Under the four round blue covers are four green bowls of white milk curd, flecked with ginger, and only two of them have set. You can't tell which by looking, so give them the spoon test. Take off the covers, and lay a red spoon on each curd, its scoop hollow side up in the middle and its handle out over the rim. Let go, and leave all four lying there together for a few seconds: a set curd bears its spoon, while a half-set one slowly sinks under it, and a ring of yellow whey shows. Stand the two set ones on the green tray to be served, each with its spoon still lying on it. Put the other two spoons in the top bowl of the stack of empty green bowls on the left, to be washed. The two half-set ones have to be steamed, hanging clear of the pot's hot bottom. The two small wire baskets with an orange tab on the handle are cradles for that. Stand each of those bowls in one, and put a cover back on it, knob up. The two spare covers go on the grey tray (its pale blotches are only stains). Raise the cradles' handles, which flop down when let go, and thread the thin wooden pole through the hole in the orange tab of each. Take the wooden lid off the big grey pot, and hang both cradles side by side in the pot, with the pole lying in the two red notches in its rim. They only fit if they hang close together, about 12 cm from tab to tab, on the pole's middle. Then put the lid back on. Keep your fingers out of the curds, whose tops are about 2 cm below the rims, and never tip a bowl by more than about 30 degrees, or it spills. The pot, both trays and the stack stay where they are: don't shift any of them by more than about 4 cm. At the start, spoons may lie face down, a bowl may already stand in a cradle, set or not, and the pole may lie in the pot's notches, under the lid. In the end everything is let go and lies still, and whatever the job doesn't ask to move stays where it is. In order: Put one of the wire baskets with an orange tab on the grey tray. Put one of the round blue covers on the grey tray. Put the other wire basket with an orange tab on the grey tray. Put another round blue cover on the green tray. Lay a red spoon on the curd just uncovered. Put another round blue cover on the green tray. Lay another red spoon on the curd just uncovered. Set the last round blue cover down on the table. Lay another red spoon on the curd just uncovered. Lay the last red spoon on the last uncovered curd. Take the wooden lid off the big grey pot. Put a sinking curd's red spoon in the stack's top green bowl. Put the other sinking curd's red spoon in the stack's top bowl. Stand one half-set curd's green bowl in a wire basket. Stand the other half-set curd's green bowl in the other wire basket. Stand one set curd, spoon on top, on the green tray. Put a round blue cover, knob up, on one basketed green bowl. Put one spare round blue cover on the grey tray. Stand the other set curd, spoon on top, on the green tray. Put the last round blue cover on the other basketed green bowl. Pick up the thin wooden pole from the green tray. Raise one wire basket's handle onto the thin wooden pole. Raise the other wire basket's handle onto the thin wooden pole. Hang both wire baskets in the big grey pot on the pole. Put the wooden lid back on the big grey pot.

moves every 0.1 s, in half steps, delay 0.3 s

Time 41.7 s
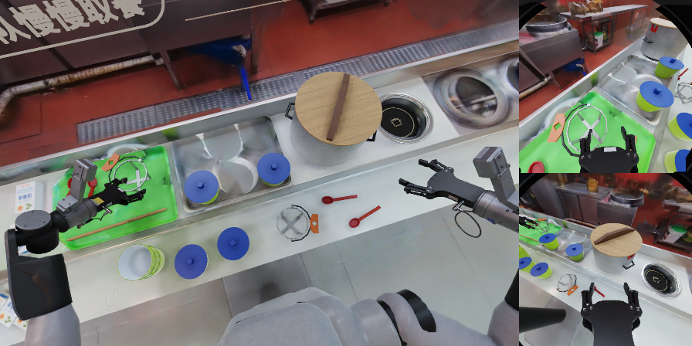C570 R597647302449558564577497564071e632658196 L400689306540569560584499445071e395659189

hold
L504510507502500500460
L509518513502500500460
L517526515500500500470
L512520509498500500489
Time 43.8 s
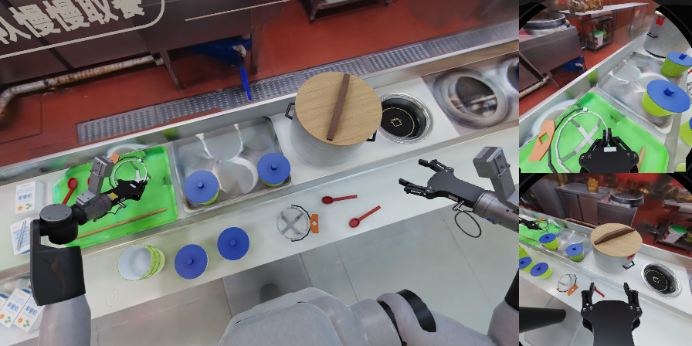C570 R597647302449558564577497564071e632658196 L404698311539569560584500445003e396662193

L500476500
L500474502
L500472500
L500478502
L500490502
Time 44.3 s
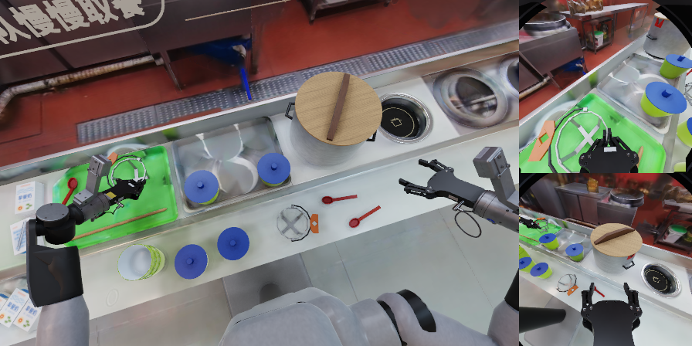C570 R597647302449558564577497564071e632658196 L404695311539569560584500446003e396661193

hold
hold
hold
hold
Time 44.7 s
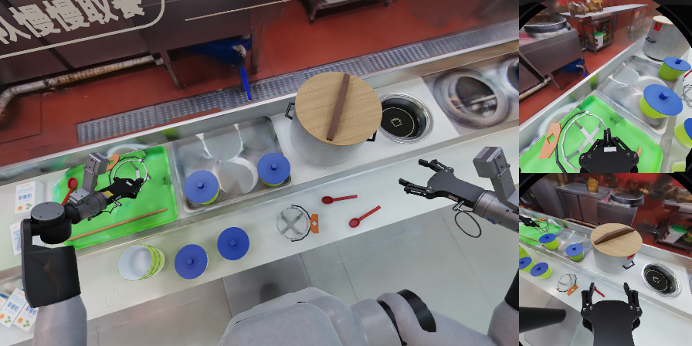C570 R597647302449558564577497564071e632658196 L404692311539569561584500445000e395660193

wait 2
L499502498498506501524
L497502495495510503524
L493500494492518506519
L492498492490524508500
L491496494492524508500
L491496494492524508500e494460532
L495504497494516507500e493464519
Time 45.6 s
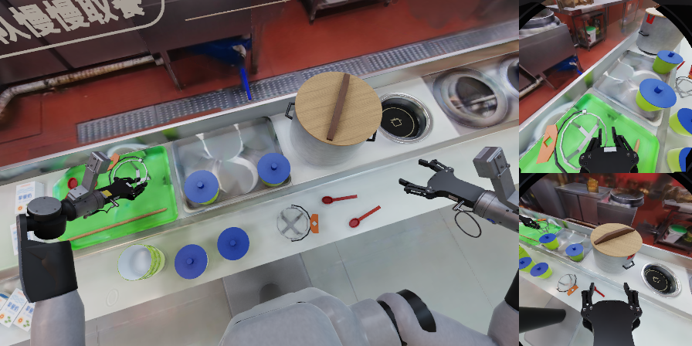C570 R597647302449558564577497564071e632658196 L403693309543574552577500437024e395658197

L490506499497506505500
L492510498498504501500
L498510500
L500510500e495482497
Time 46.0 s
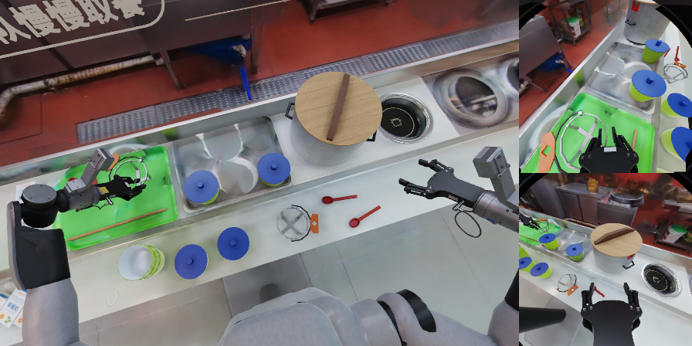C570 R597647302449558564577497564071e632658196 L402693308546578542568500427024e394652202

L500510500e493478494
L492508498
L496506501
L498506501
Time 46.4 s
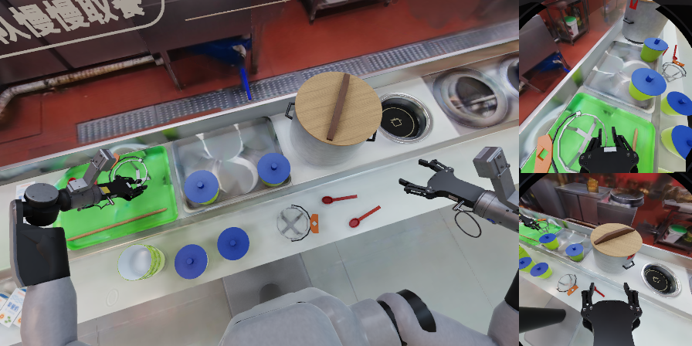C570 R597647302449558564577497564071e632658196 L403695308547578541566499425024e394651203

L498506501
L500508500e497486495
L500510500e495484495
L494508499
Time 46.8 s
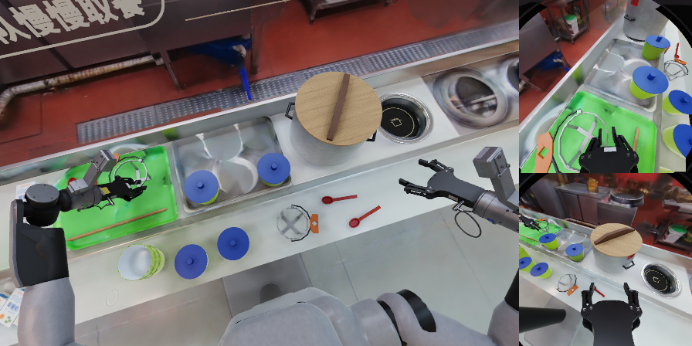C570 R597647302449558564577497564071e632658196 L402696308546579541567499425024e394649203

L496506501
L498508501
L500508502
L500508500e497488497
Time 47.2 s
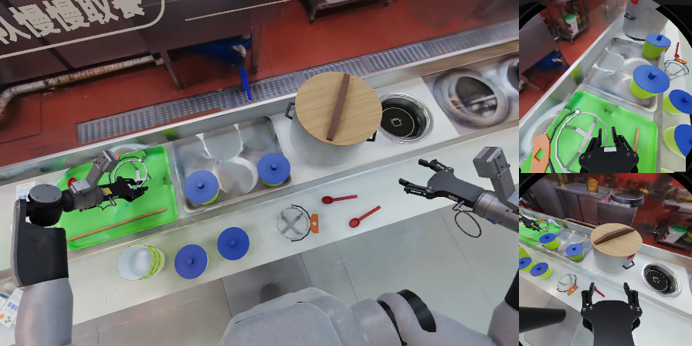C570 R597647302449558564577497564071e632658196 L402698308547579541566499425024e393647202

L500506500500500500477e497488497
L494502499500498502477
L496498501501498502487
L498498500502500500495
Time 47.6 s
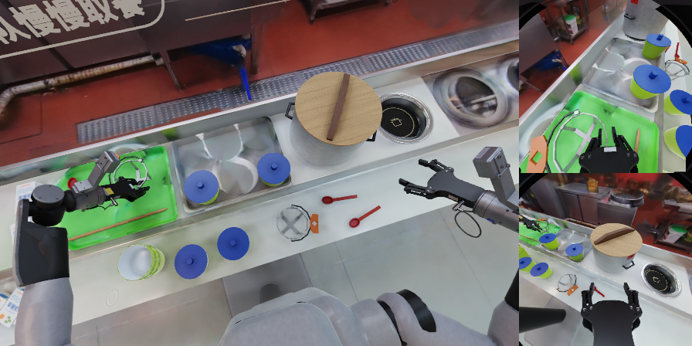C570 R597647302449558564577497564071e632658196 L403699308547578540566499425019e393647203

L498500500500500500495
L498500500500500500495
hold
hold
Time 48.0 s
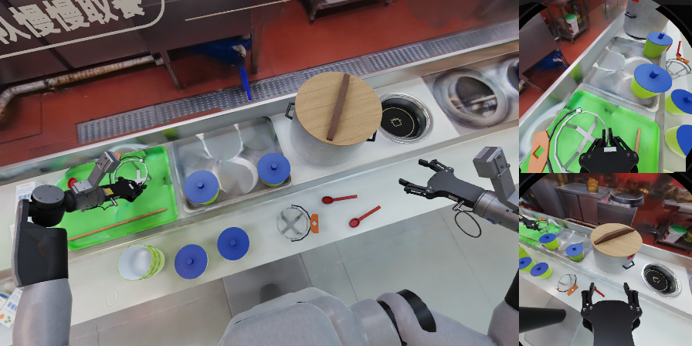C570 R597647302449558564577497564071e632658196 L402699308546579541567500425006e393646202

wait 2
L500488500
L500476500
L498472501
L498470501
L498470500
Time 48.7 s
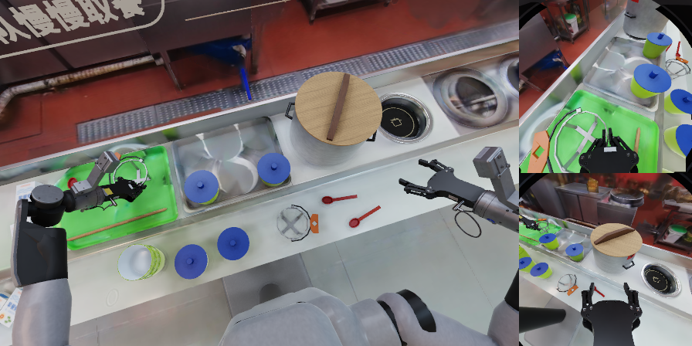C570 R597647302449558564577497564071e632658196 L402698308546579541567499425006e393646202

L498474501e497478497
L500486502e497480497
L496496501
hold
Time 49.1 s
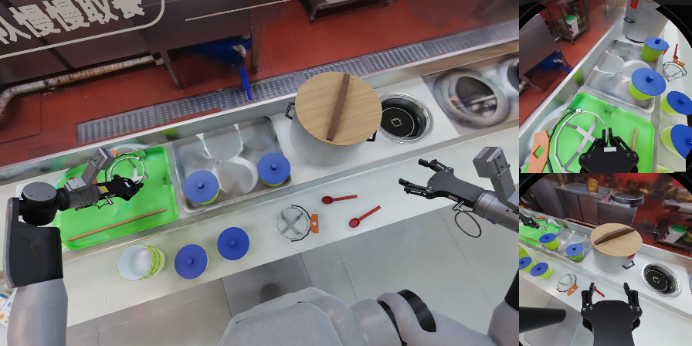C570 R597647302449558564577497564071e632658196 L402693308547579541566499425006e393644202

hold
hold
hold
hold
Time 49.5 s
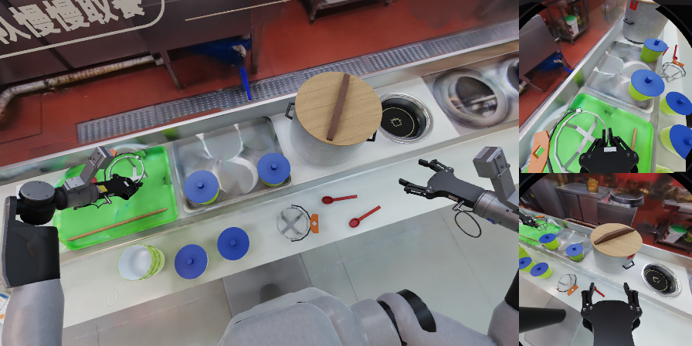C570 R597647302449558564577497564071e632658196 L402692308546579541567500425006e392642202

hold
L501498502e500500498
L507492512504496499495e500498498
L514484526509490496495e500498498
L520476536510488494495e500498500
L522472543512486495495e501496502
L529466549514482493495e500496502
L531466547512480493495e500496502
L530468545510478492495e500494502
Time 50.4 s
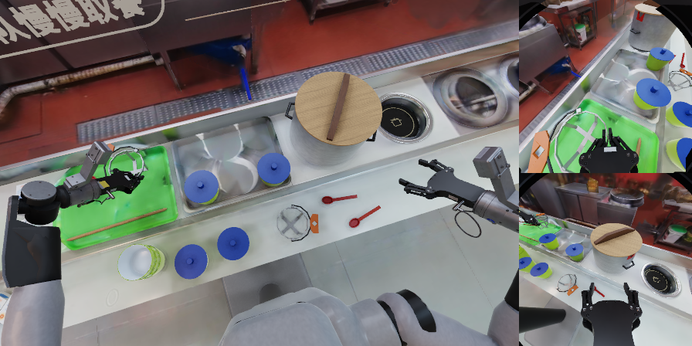C570 R597647302449558564577497564071e632658196 L404688315545574550572502431006e392641202

L529472538508476492495e500494502
L531478531504476493495e500494502
L530484520500478494495e501494504
L528492511497478497495e501494504
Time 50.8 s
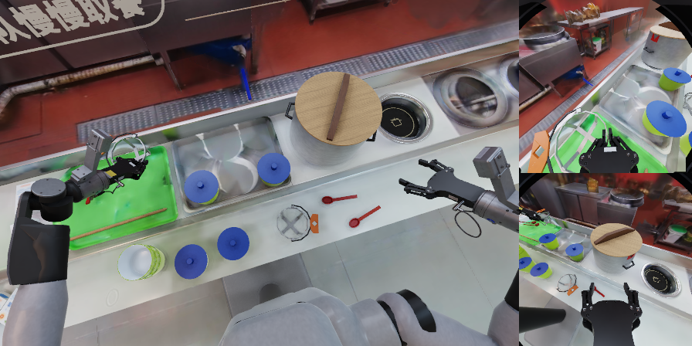C570 R597647302449558564577497564071e632658196 L410681325539567563583503445006e392640202

L529500501492478498495e500494502
L531506491490482499495e500494502
L529512485489484501495e500494502
L526516480487486503495e500494502
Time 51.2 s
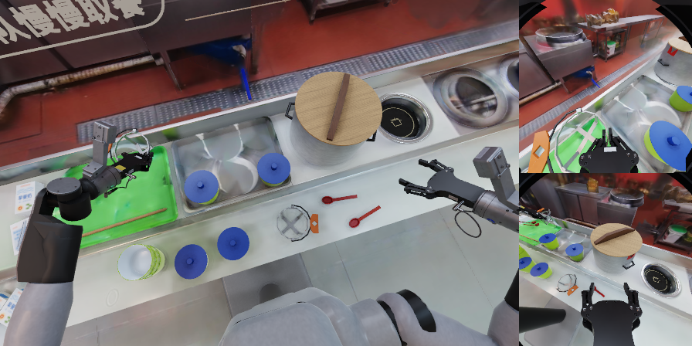C570 R597647302449558564577497564071e632658196 L415678328530566569592499461006e392639202

L523518473486490505495e500494502
L521516472488494507495e500494502
L518516471488496507495e500496502
L512514476490496506495e500496502
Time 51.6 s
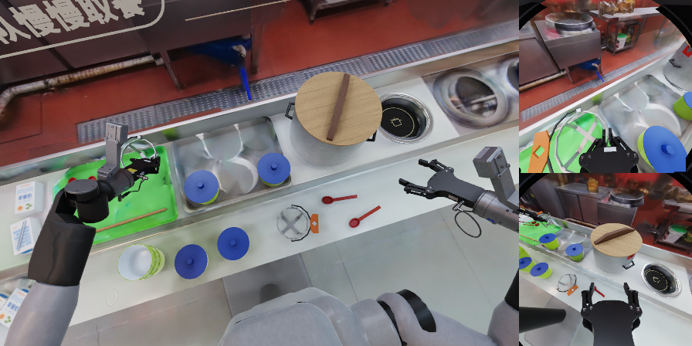C570 R597647302449558564577497564071e632658196 L419681325521572566596497473006e392638202

L511510482493496504495e500498502
L507506487495498503495e500498502
L503502495e500500502
hold
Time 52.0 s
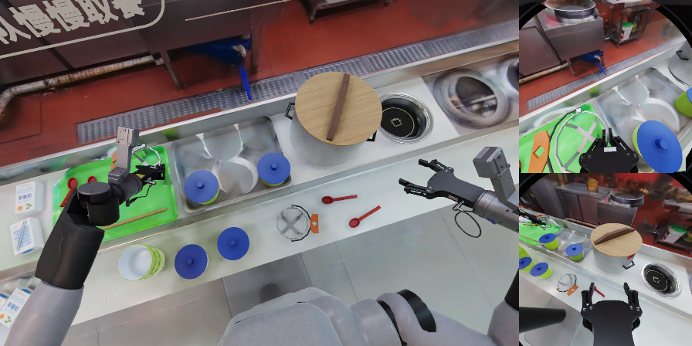C570 R597647302449558564577497564071e632658196 L422684320515578561597499477006e392637203

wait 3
L505502505e502500507
L516500525502498499495e505502522
L531498547506494500495e512502544
L547498566509490498495e518504560
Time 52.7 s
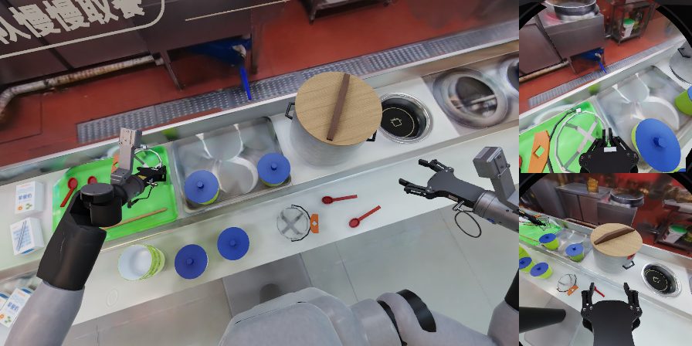C570 R597647302449558564577497564071e632658196 L423684319514579560598500478006e392637204

L560502573507486498495e526506575
L566506572505482497495e535506583
L573514564502480499495e542506585
L574520552498478500495e547506582
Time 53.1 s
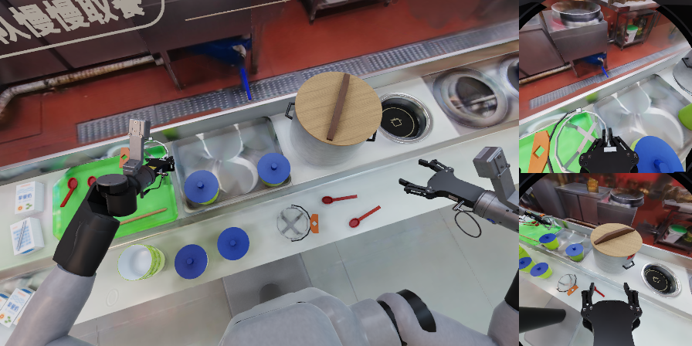C570 R597647302449558564577497564071e632658196 L429684329510575565599500484006e395638212

L573524539494478499495e553504577
L566526525492480500495e551504569
L555524512491482502495e546504555
L542520504493486502495e537502540
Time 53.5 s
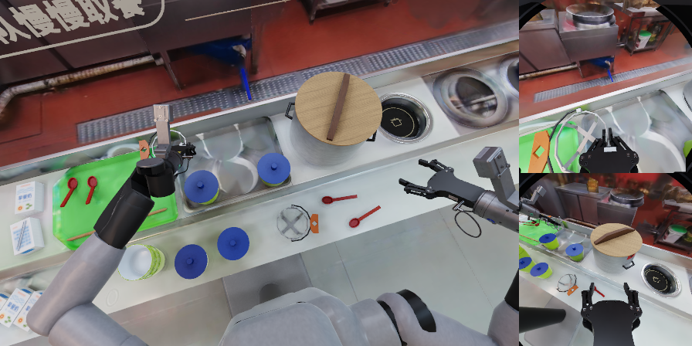C570 R597647302449558564577497564071e632658196 L442686340501575566600498501006e403639228

L527516501496492501495e523502524
L510508501e510500511
hold
hold
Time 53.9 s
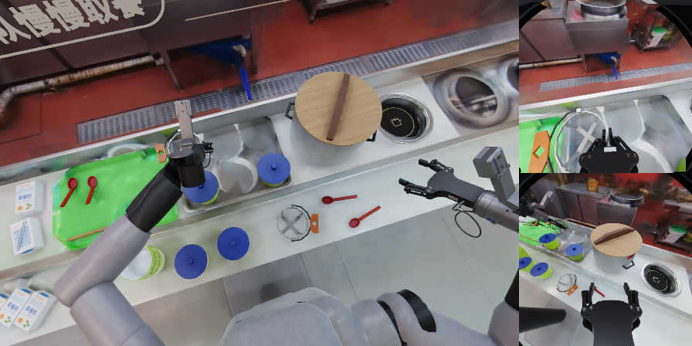C570 R597647302449558564577497564071e632658196 L452690343493578562599499513006e411639238

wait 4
L500510500
L500522500
L502534499
L502528499
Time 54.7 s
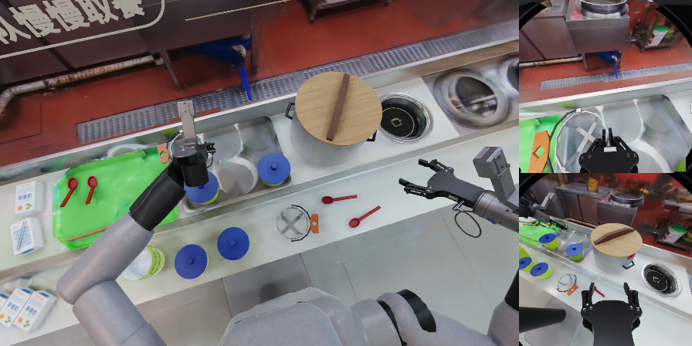C570 R597647302449558564577497564071e632658196 L453691343492578561599500514006e412640239

L502526499
L500524500
L500524498
L500514498498500500517
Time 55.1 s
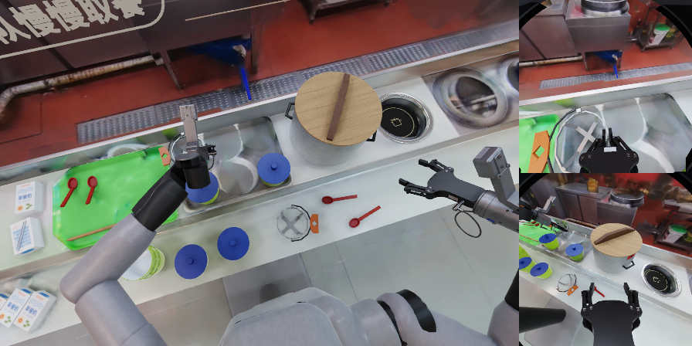C570 R597647302449558564577497564071e632658196 L453696343492578562599500514006e412641239

L502506499498500500517
L502504499500500500514
hold
hold
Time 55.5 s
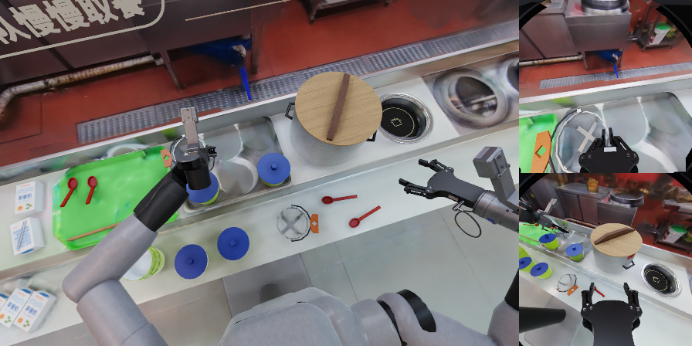C570 R597647302449558564577497564071e632658196 L452699343492579561599500514014e412642239

L500504498
L500504498
L502492492
L501482486
L501472486
L501474490
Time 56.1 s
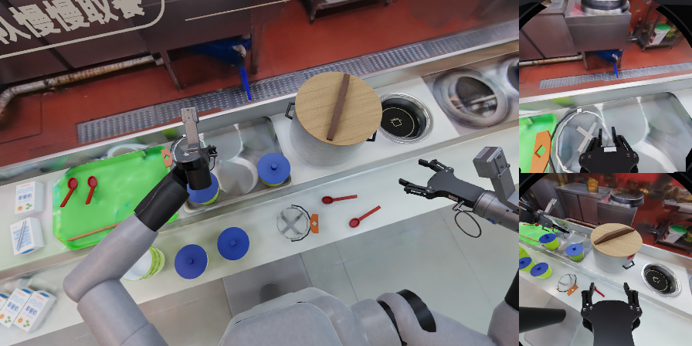C570 R597647302449558564577497564071e632658196 L453699343491579561599500514022e412642239

L502474490
L503474486
L503470486
L502478492
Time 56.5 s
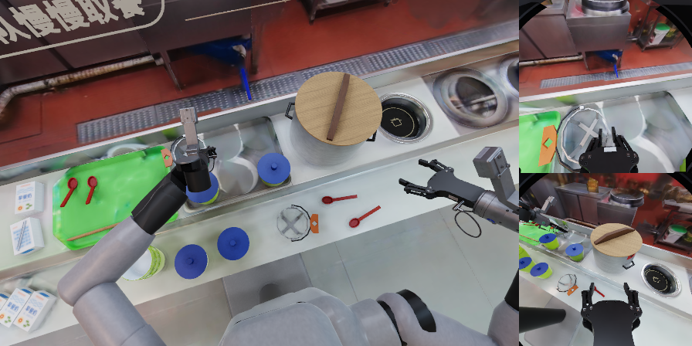C570 R597647302449558564577497564071e632658196 L453695340491579561599500514022e411641238

L500488498
hold
hold
hold
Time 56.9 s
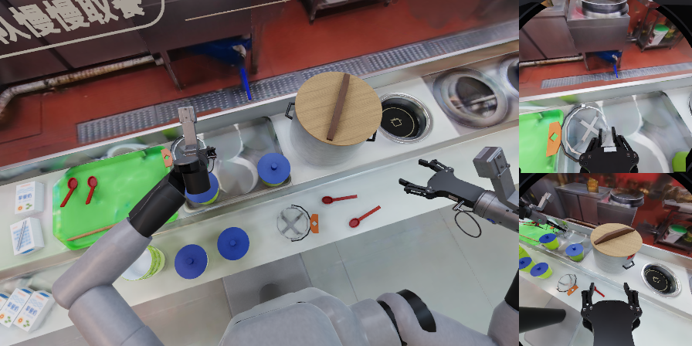C570 R597647302449558564577497564071e632658196 L454691338491579561599500514022e410639237

L510494502500504500500e501494502
L543484509500516498500e508482510
L587472514502532499500e519466521
L623460512502546499500e530450528
L642454501500554502500e537436532
L646456485497558505500e546424530
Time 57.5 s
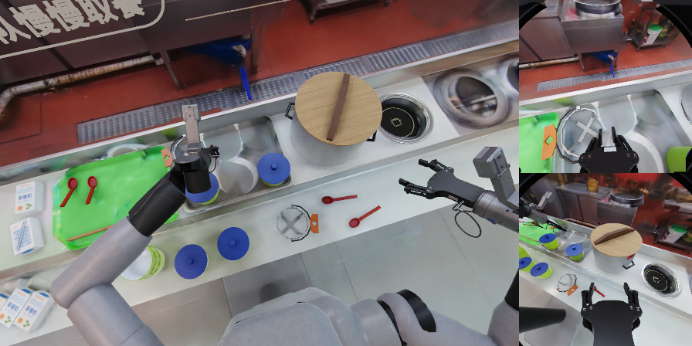C570 R597647302449558564577497564071e632658196 L459689339497579562600499506022e411637238

L643462466492558506500e551416525
L622470448489554512500e555414518
L598478438486548513500e557416512
L574486436484542515500e554424505
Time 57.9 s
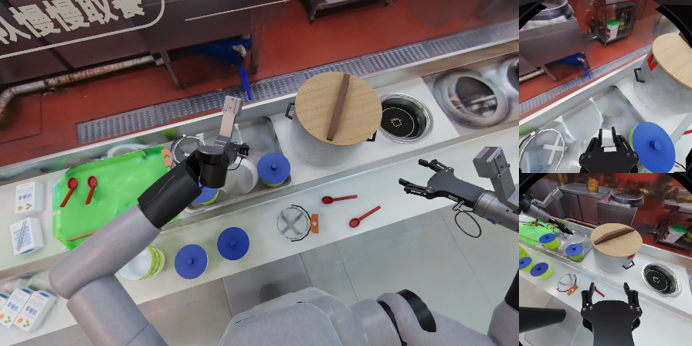C570 R597647302449558564577497564071e632658196 L488681336521580556594498467022e419624243

L547492444484532515500e549436500
L529494458487520511500e540450498
L514496477494510509500e525470498
L504498493499504504500e511488499
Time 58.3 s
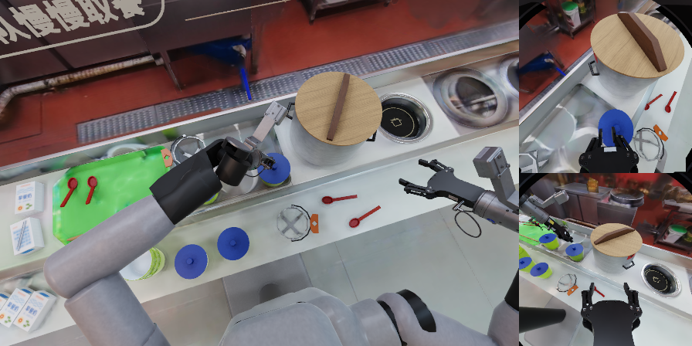C570 R597647302449558564577497564071e632658196 L507678323531588537578499438022e429609246

hold
hold
hold
hold
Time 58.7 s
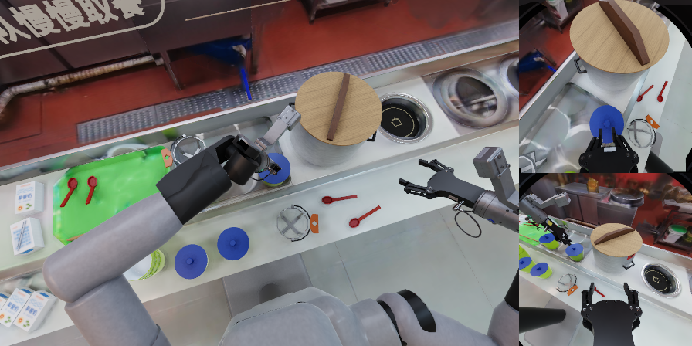C570 R597647302449558564577497564071e632658196 L510677319529590531574500432022e433603245

L503510503500500500518
L505522503500500500518
L507530504498500500512
L506524501
L505520503e513500505
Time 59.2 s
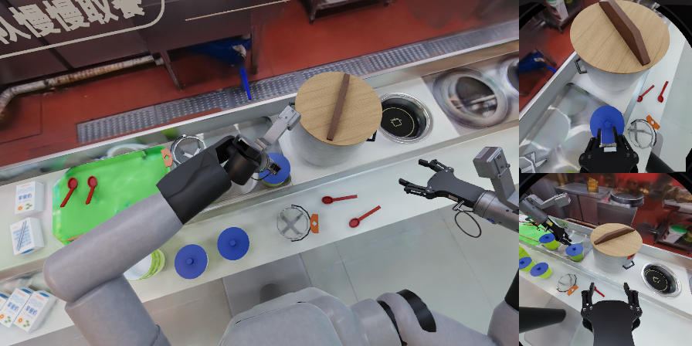C570 R597647302449558564577497564071e632658196 L510678319529590532574500432033e434604246

L505520503e513500505
L503520505
L505518505
L503514503
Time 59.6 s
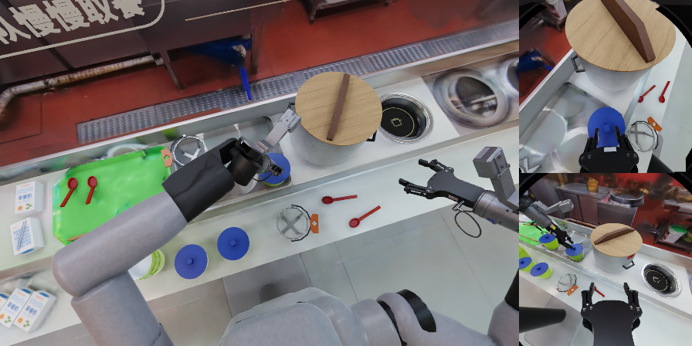C570 R597647302449558564577497564071e632658196 L511682320530590531574499432040e435605247

L503514503
L503514503
L506516501
L503514503
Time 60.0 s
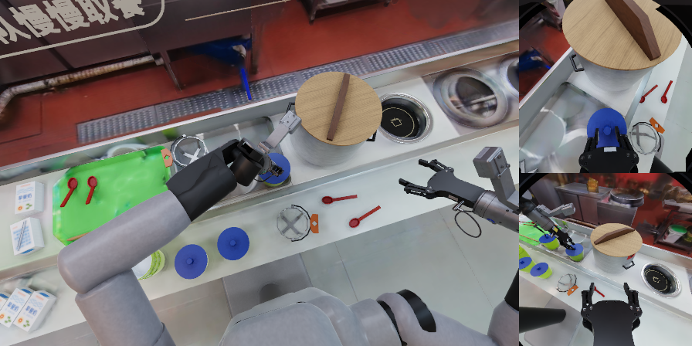C570 R597647302449558564577497564071e632658196 L512685321529590531574499432040e436606248

L503510503
L502506500500500500461
L502504499500500500461
L500504498500500502473
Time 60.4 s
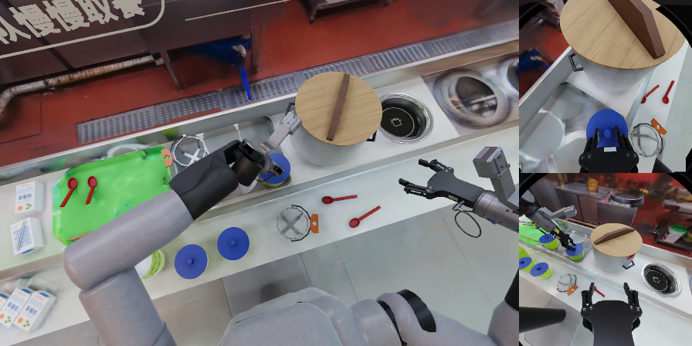C570 R597647302449558564577497564071e632658196 L512687321529590531574499432040e437607249

L500504500500500502482
L500504500500500500482
L500504498500500500482
L500494498
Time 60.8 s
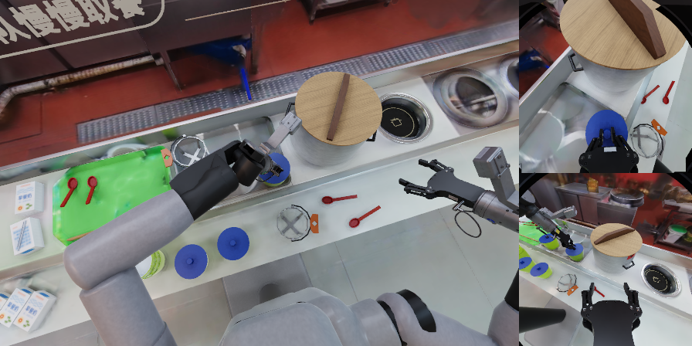C570 R597647302449558564577497564071e632658196 L513687321529590531574500432019e437607249

L499484498
L500478500
L501474502
L501484502
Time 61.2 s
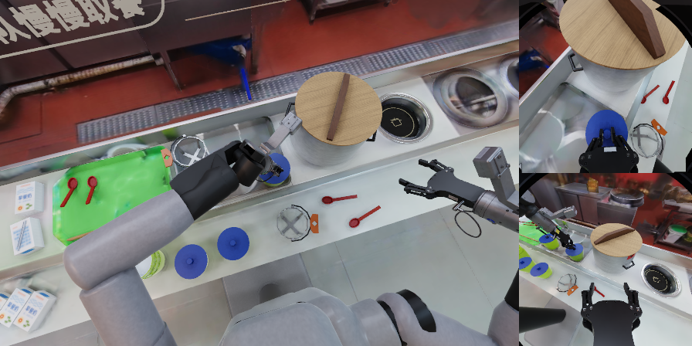C570 R597647302449558564577497564071e632658196 L513687321529590531574500432019e437607249

L501492502
hold
hold
L464492512501494502490e486492490
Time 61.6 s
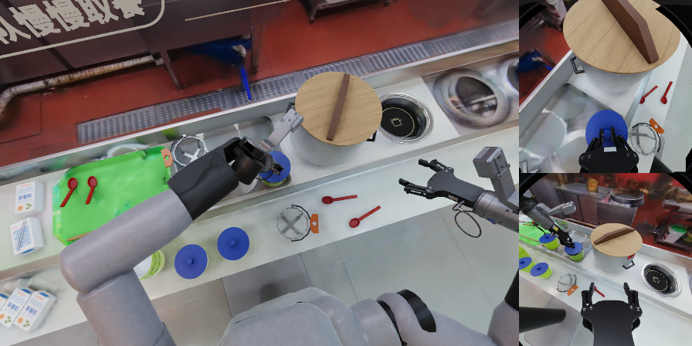C570 R597647302449558564577497564071e632658196 L513683321529590531574500432019e436605248

L384478528509478506490e452478463
L318466536516464510490e423468439
L339468525514468510490e434474442
L426484506505486503490e470488472
L486498499
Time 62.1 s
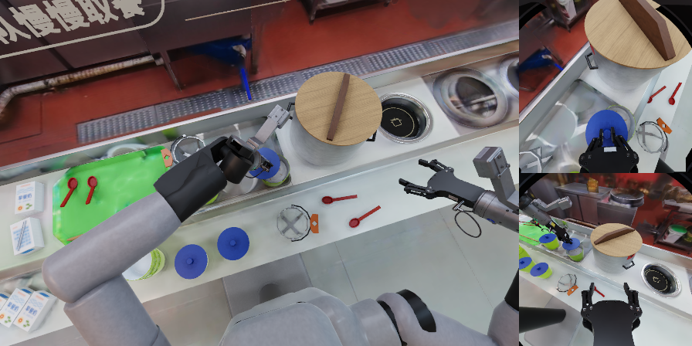C570 R597647302449558564577497564071e632658196 L499680325523590537580504440019e432603244

hold
hold
hold
L487550493495496497490e488522505
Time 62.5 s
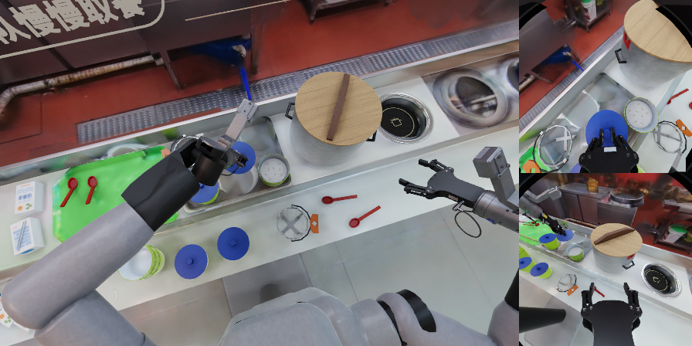C570 R597647302449558564577497564071e632658196 L484677327517589543585509448019e424601238

L470638474486490488490e466564512
L464670456483488487490e460580512
L479608462487492495490e478550507
L497532487
hold
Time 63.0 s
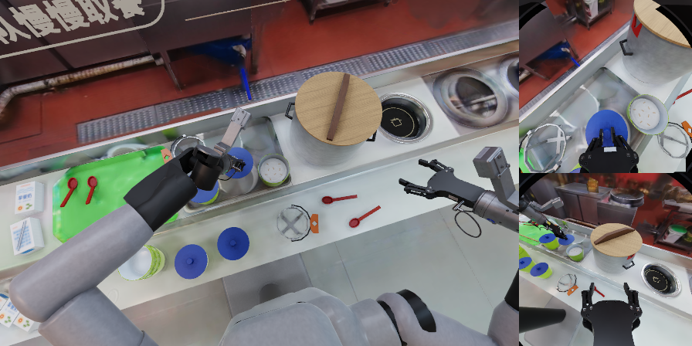C570 R597647302449558564577497564071e632658196 L481692325520589541588503452019e422606239

hold
hold
L502512500
L500524500
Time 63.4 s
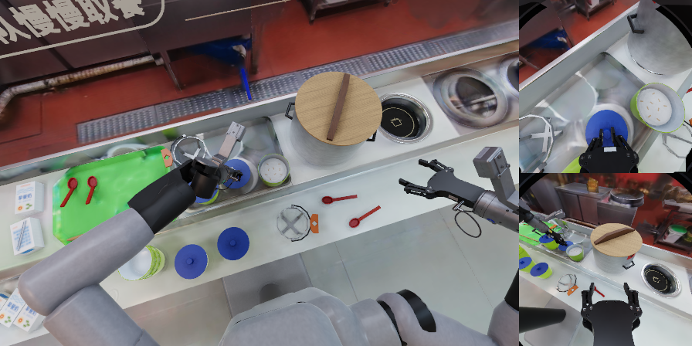C570 R597647302449558564577497564071e632658196 L479701321520590538589500454019e419611240

L498524500
L499520498
L500518500
L500514500498500500518
L498506500498500500518
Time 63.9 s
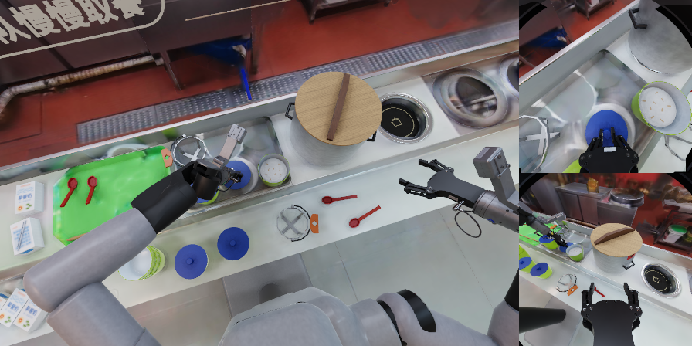C570 R597647302449558564577497564071e632658196 L479704322520590538589500454019e419613241

L498502500500500500516
hold
hold
hold
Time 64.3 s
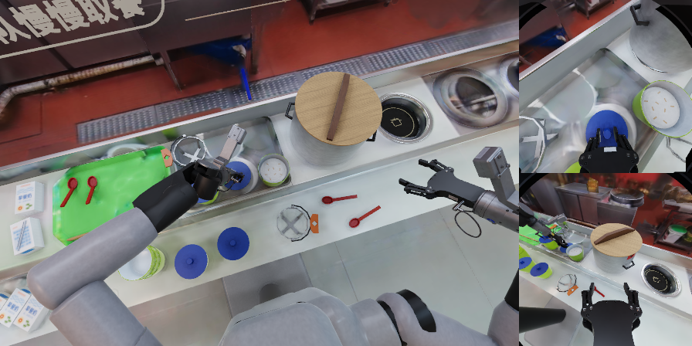C570 R597647302449558564577497564071e632658196 L479706322520590537589499454034e419614241

hold
L497490495
L496478491
L496468493
L497472495
L497472495
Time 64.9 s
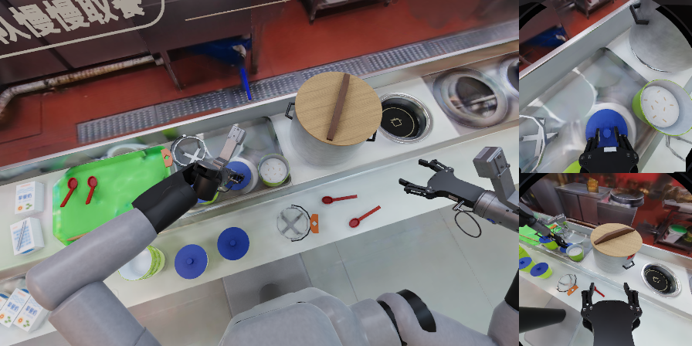C570 R597647302449558564577497564071e632658196 L479705321520591537589499454036e419613241

L496470493e489496487
L495466495e487496486
L499476496
L500488498
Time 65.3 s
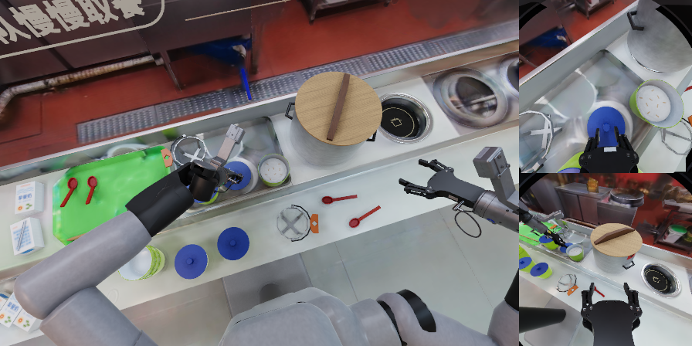C570 R597647302449558564577497564071e632658196 L478700319520591537589499454036e418611238

L500496500
L502496500
hold
hold
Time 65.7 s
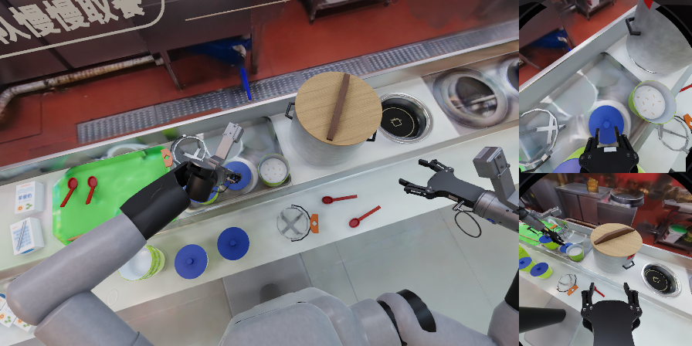C570 R597647302449558564577497564071e632658196 L478697318520591537589499454036e416611237

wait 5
L509504496502502500500e500502500
L533510484509502498500e498508501
L565518465516504496500e495518503
L586524437517504492500e494526507
L593520416515500489500e494530507
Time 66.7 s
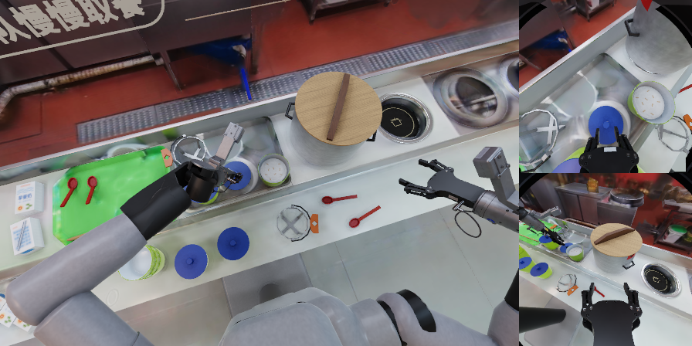C570 R597647302449558564577497564071e632658196 L479696318520590540589501454036e416611237

L587512402514496487500e494530507
L571506400510494486500e493528504
L548502409505494489500e493522502
L528502439502498492500e496516501
